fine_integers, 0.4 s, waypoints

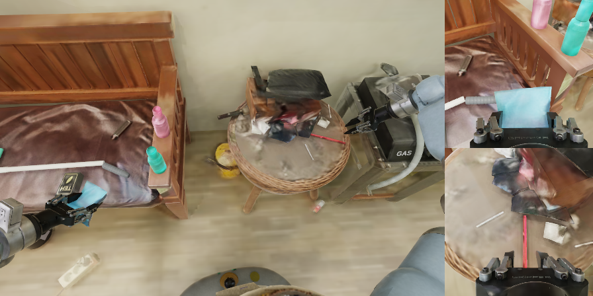R 539 -570 123, 24 40 -88, 86 -51 1, 35. L 434 351 218, 54 -45 -72, -63 -78 2, 63. Camera 120 27 939, 48 -11 -87, -23 -97 0
53873,-57038,12273,-24638,-14076,-6227,3523,43448,35113,21775,25403,-8837,10208,6266

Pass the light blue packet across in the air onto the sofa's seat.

53765,-57029,12149,-24630,-14064,-6212,3430,50781,47459,16871,28031,-4336,10212,2184
